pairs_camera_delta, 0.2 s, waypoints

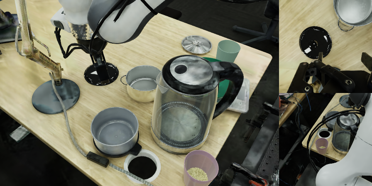R -112 -65 735, 6 54 84, 32 78 -53, 88. Camera 587, 0 -68 -74

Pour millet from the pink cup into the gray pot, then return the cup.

position x=+10 y=+16 z=-28 rotation rx=+3.3 ry=-2.8 rz=-5.0 grip=-1
